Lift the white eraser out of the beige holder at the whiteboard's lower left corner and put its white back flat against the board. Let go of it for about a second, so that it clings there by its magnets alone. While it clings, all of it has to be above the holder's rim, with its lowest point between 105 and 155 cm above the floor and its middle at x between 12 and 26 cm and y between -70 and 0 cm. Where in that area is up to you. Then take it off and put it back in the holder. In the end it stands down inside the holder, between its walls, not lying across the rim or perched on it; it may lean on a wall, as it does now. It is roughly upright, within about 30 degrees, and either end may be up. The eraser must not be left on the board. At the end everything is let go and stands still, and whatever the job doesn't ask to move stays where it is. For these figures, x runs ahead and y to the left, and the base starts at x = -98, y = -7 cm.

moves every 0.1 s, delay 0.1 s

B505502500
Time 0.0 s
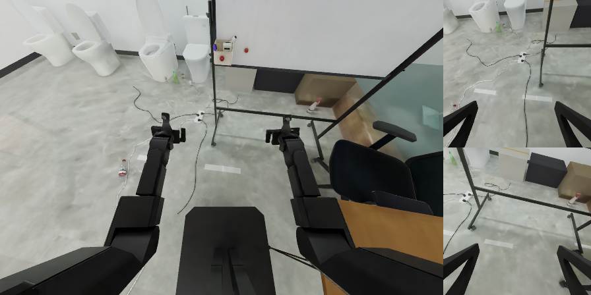C561 R571628353508552585599487499099e578606235 L436626353490552585599515502099e431605236

R502498501 B509503499
R502498501 L501502499 B514505498
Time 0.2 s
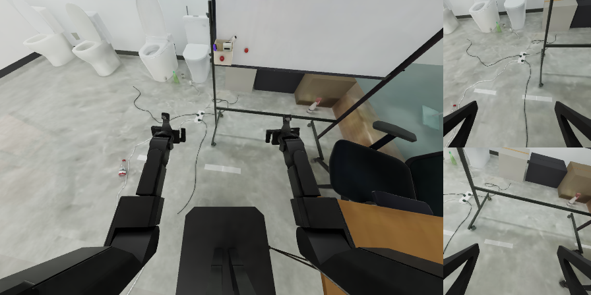C561 R571628353508552585599487499099e578606235 L436626354490552585599515502100e431605236

R502499501 B518507497
R502499501 B519507497
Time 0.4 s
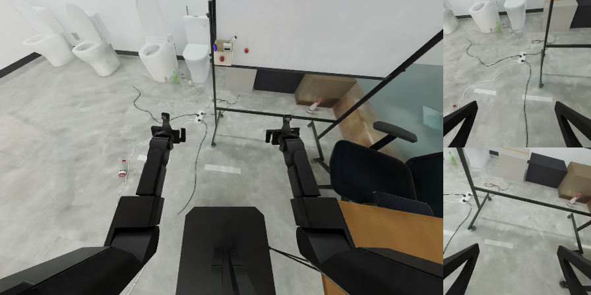C561 R571628354508552585599487499099e578606236 L436626354490552585599515502100e431605236

R502499501 B519508497
B519508497
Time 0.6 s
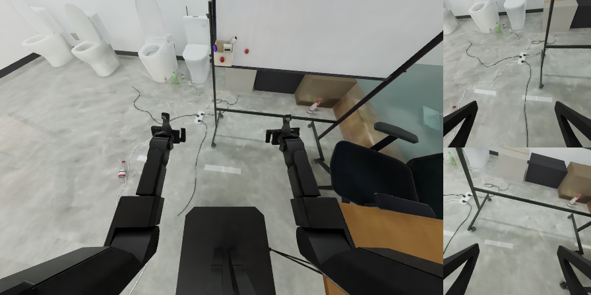C560 R572629353508552585599487499099e578607235 L437627353490552585599515502100e431606235

B519508496
B519507496
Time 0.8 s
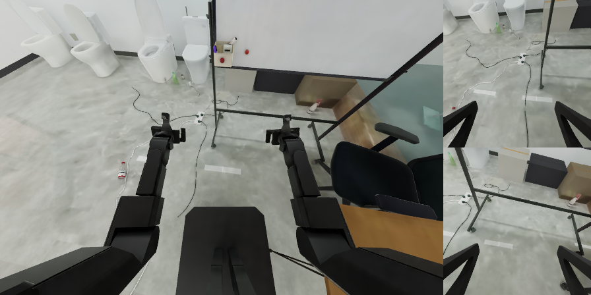C560 R575628351509552585599487498099e580606233 L440626353491552585599515501100e433605235

B520507496
B520507496
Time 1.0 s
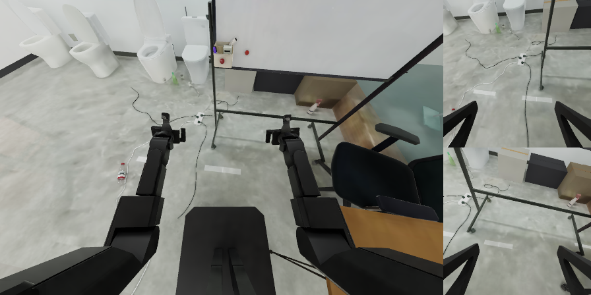C560 R572631350509552585599487498099e578609232 L437630352491552585599515501100e430608234

B520507497
B519508497
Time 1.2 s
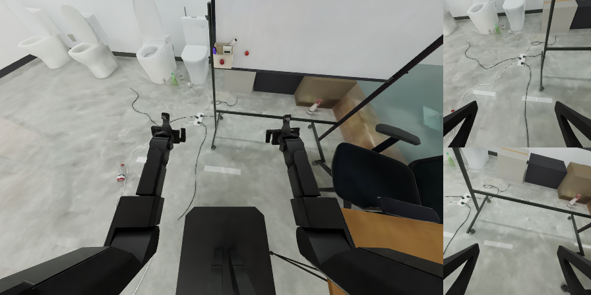C560 R572629351509552585599487498099e577607233 L437627353491552585599515501100e430606235

B519508497
B519508496
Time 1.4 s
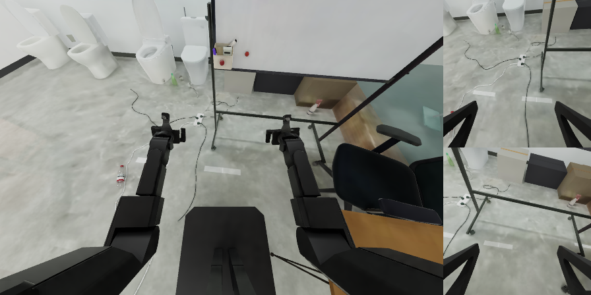C560 R571627346508552585599487499099e577605228 L436625347491552585599515502100e430604229

B519508496
B519507496
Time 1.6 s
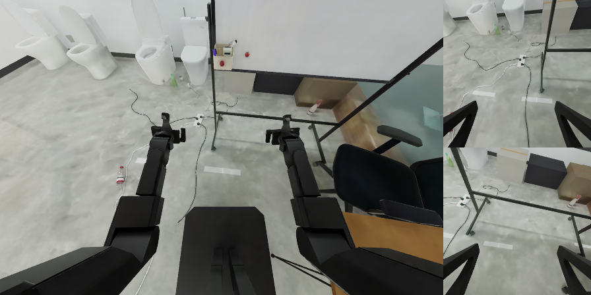C560 R575628350509552585599487498099e580606232 L440626352491552585599515501100e433605234

B519507496
B519507497
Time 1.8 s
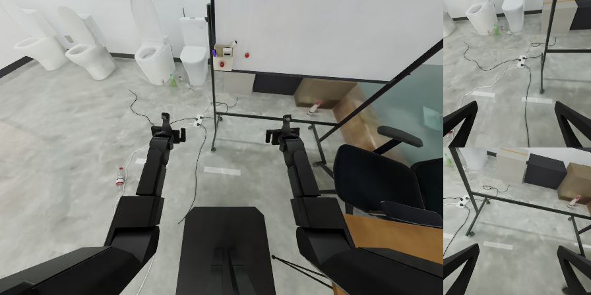C560 R574628353508552585599487499099e580606235 L439627353490552585599515502100e433605235

B519507497
B519508497
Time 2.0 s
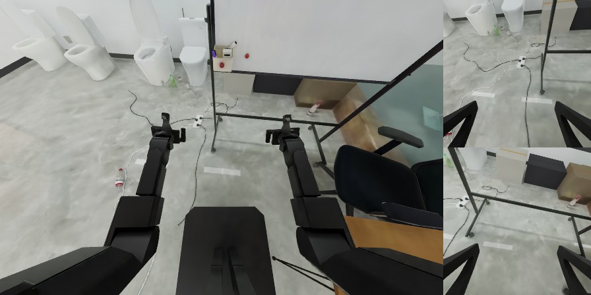C560 R574630347509552585599487498099e580608229 L439628349491552585599515502100e433607231

B519508496
B519508496
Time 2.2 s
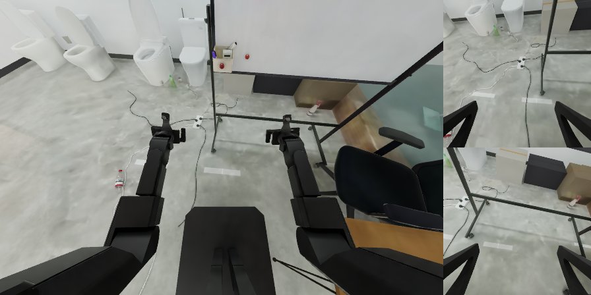C560 R572628349509552585599487498099e576606231 L437626351492552585599515501100e429605234

B520508496
B520507497
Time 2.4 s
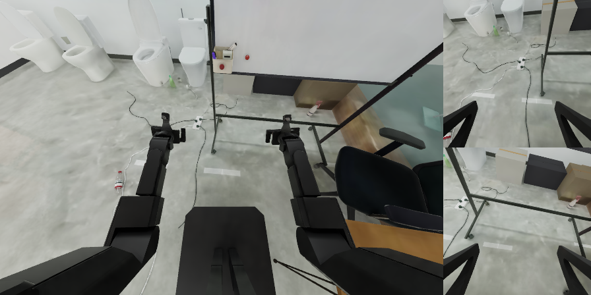C559 R572628353508552585599487499099e578606235 L437627353490552585599515502100e431606235

B520507497
B519507497
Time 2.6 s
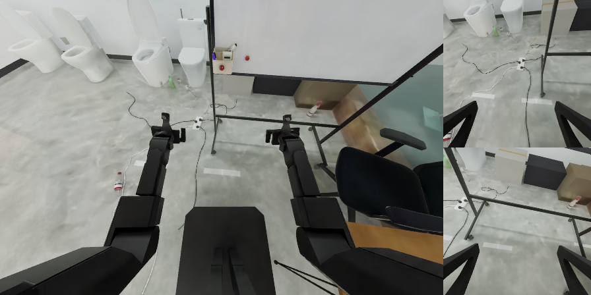C561 R574629346509552585599487498099e578607228 L439627349492552585599515501100e431606231

B519508496
B519508496
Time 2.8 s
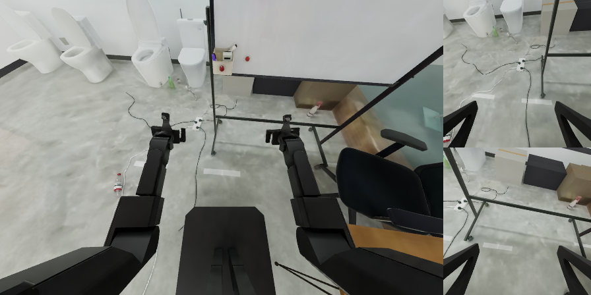C560 R573629351508552585599487499099e580607233 L438627351490552585599515503100e433606233

B519508496
B519508496
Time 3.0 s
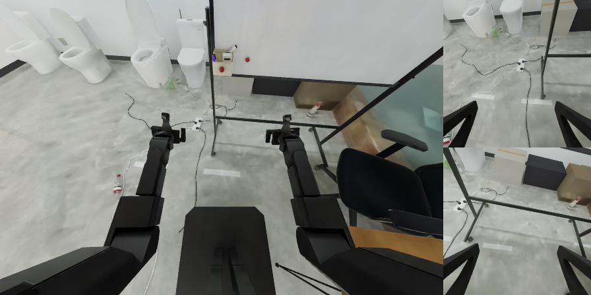C560 R573626350508552585599487499099e579604232 L438625351491552585599515502100e432604233

B519507496
B519507497
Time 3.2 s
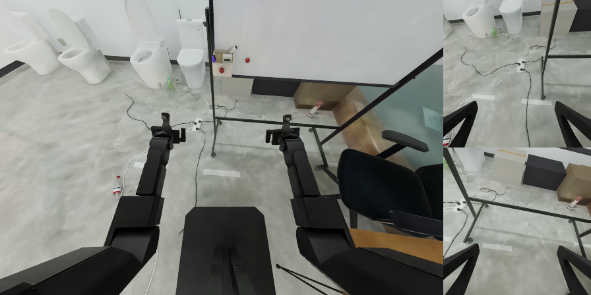C560 R573627353508552585599487499099e579605235 L438626354491552585599515502100e432604236

B519507497
B519507497
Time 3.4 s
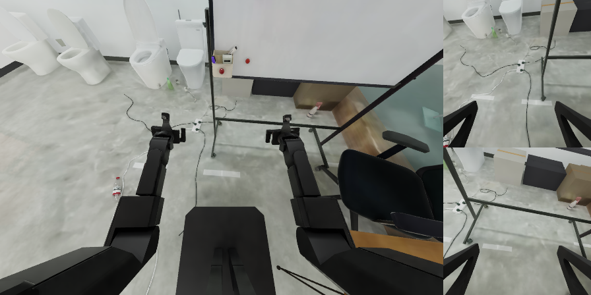C560 R573627353508552585599487499099e579605235 L438626354491552585599515502100e432604236

B519508497
B519508496
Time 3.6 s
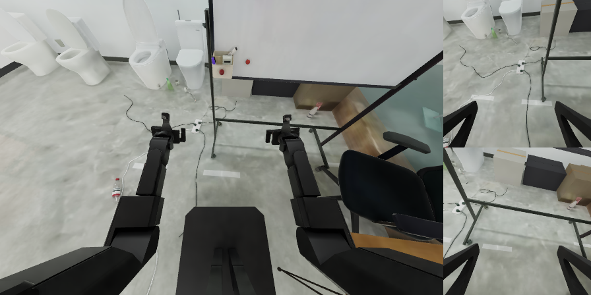C560 R577626350507552585599487500099e584604232 L442624350490552585599515503100e437603232

B519508496
B520508496
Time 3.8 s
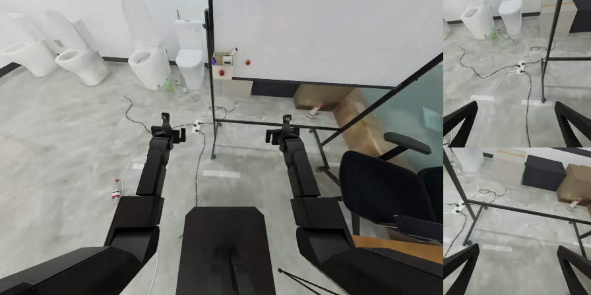C560 R570628350508552585599487499099e577606232 L435626351490552585599515502100e430605233

B520507496
B520507497
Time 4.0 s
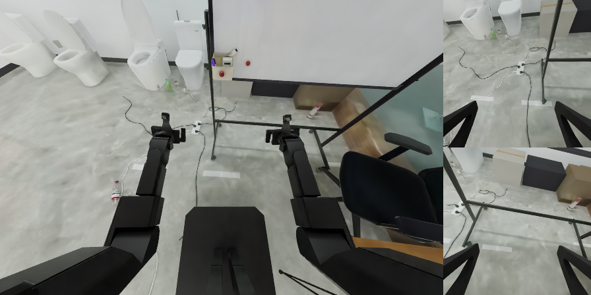C560 R572630349508552585599487499099e579607231 L437628350490552585599515502100e432607232

B519507497
B519508496
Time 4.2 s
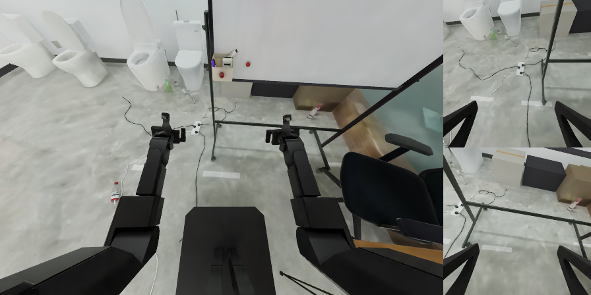C560 R573627347509552585599487498099e579605229 L438625349491552585599515501100e432604231

B519508496
B519508496
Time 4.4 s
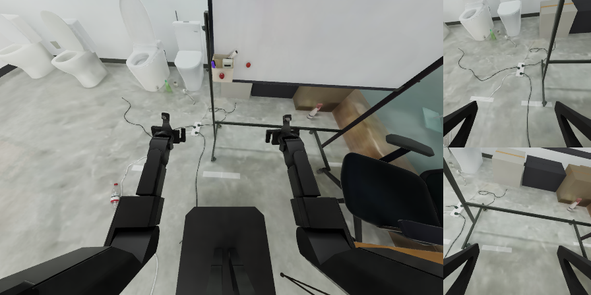C560 R572629351508552585599487499099e578607233 L437627352491552585599515502100e431606234

B519508497
B519507497
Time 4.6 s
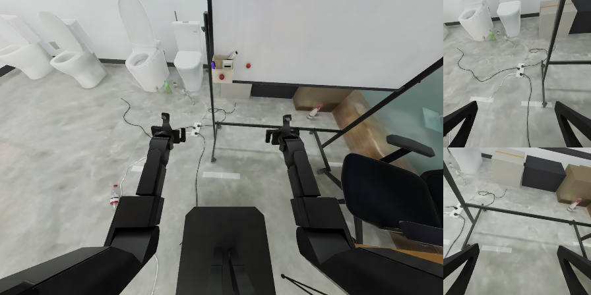C560 R573628350508552585599487499099e579606232 L438626351490552585599515502100e432605233

B519507497
B519507496
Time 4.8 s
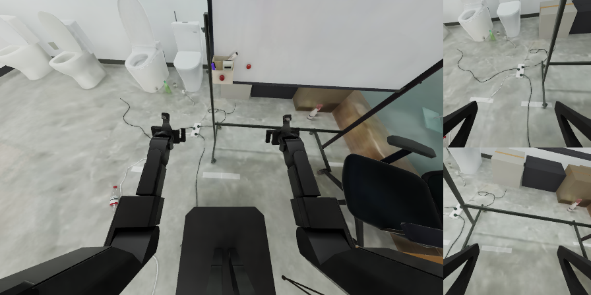C560 R572628351508552585599487499099e578606232 L437627352491552585599515502100e431606234

B519508496
B519508496
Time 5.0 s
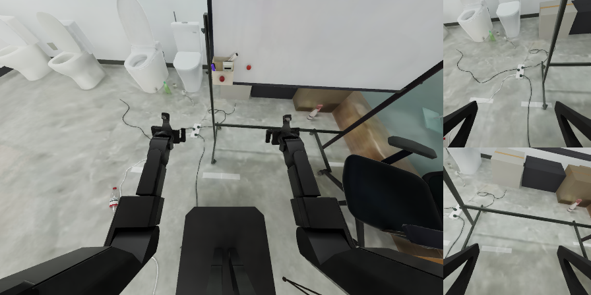C561 R573630348508552585599487499099e579608230 L439628349491552585599515502100e432607231

B519508496
B519508497
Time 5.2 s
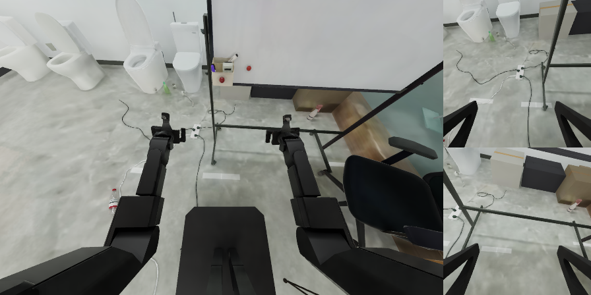C560 R576633354508552585599487499099e582610236 L441631355491552585599515502100e435610237

B520507497
B520507497
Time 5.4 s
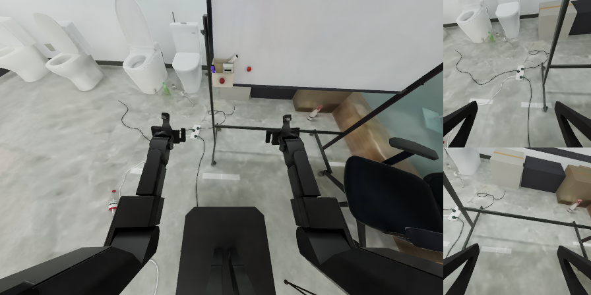C560 R571628351508552585599487499099e577605233 L436626352491552585599515502100e430605234

B520507496
B519508496
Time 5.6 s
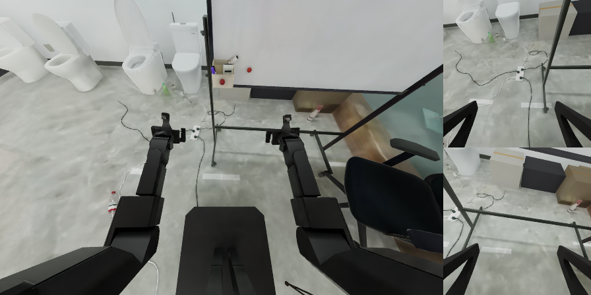C560 R570629350508552585599487498099e575607232 L435627351491552585599515502100e428606233

B519508496
B519508496
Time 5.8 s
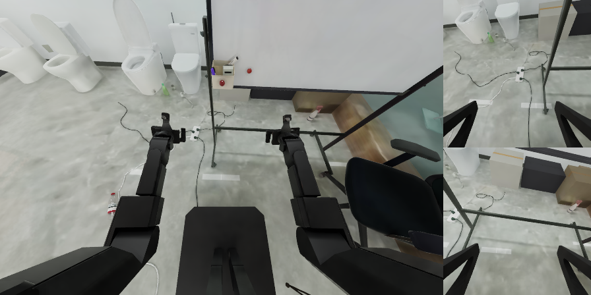C560 R573628352508552585599487499099e579606234 L438626353490552585599515502100e432605235

B519508497
B519507497
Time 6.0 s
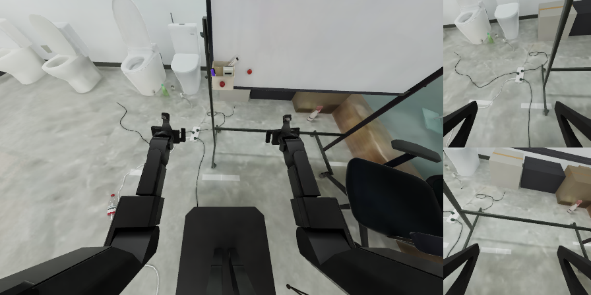C560 R575628353507552585599487500099e582606235 L440626352490552585599515503100e435605234

B519507497
B519507496
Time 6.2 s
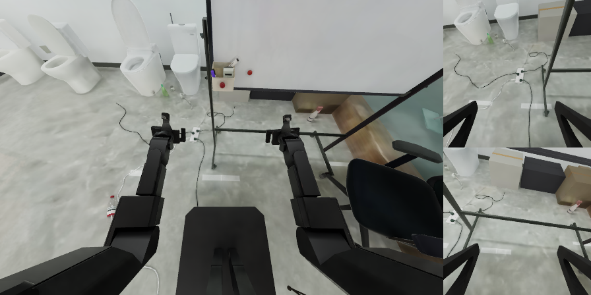C559 R574628353508552585599487499099e580606235 L439626353491552585599515502100e433605236

B519508496
B519508496
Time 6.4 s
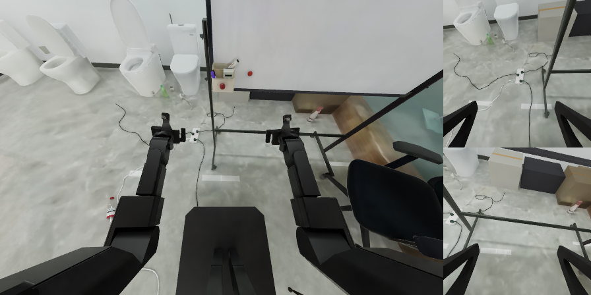C560 R571627352508552585599487499099e578605234 L436625352490552585599515503100e430604234

B519508496
B519508497
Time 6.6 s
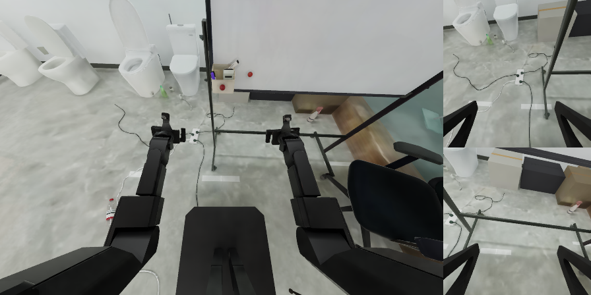C560 R577626354508552585599487498099e583604236 L442624356491552585599515502100e436603238

B519508497
B519508497
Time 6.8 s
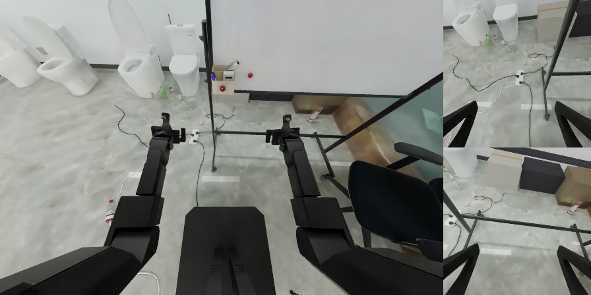C560 R573629350507552585599487500099e580607232 L438628350490552585599515503100e433607232

B519507496
B519507496
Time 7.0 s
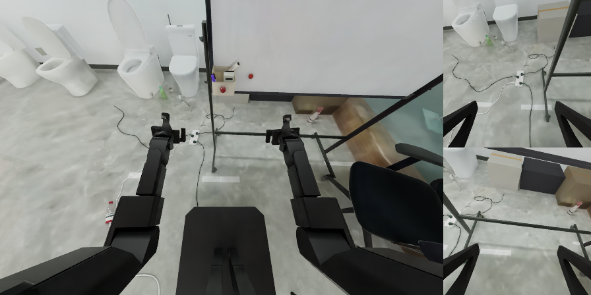C559 R569628352509552585599487498099e574606234 L434626353491552585599515501100e427605235

B519507496
B519508496
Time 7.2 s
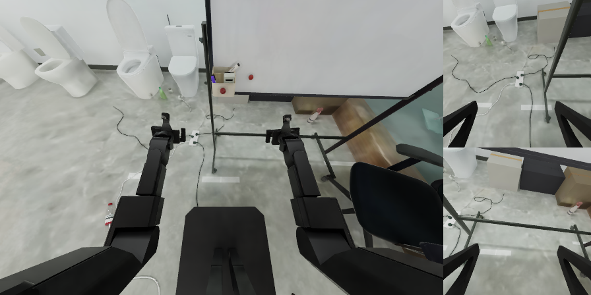C560 R570627349508552585599487498099e576605231 L435626350491552585599515502100e429604232

B520508496
B520508497
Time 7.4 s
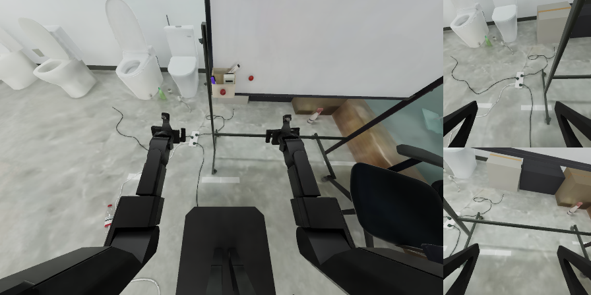C560 R569629351508552585599487498099e575607233 L434627352491552585599515502100e428606234

B520508497
B519508497
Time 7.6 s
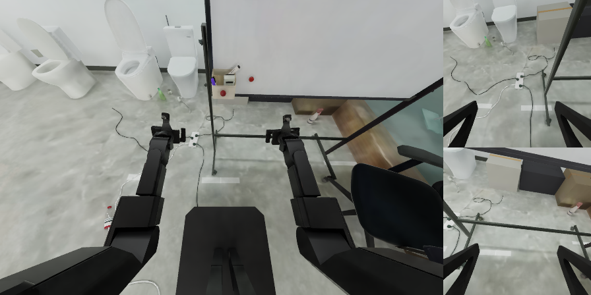C560 R570631348508552585599487498099e576609230 L435629349491552585599515502100e429608232

B519507496
B514506497
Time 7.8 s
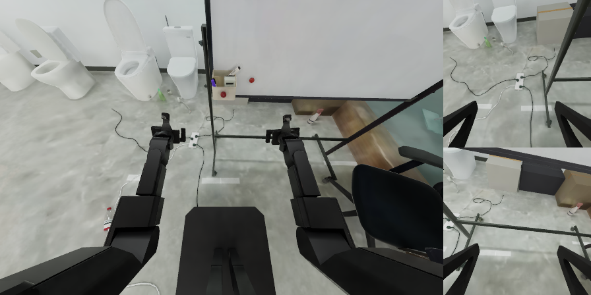C560 R570632350508552585599487499099e577610232 L435631351490552585599515502100e430610233

B510504498
B505503499
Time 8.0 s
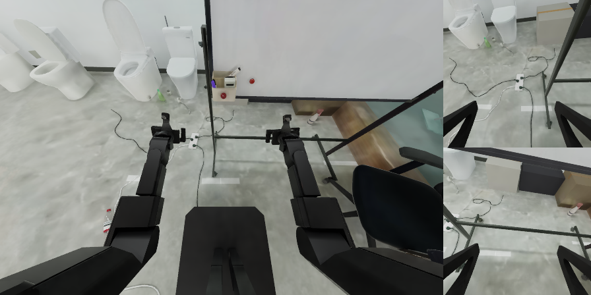C560 R571629351508552585599487499099e578607233 L436628351490552585599515503100e430607233

hold
hold
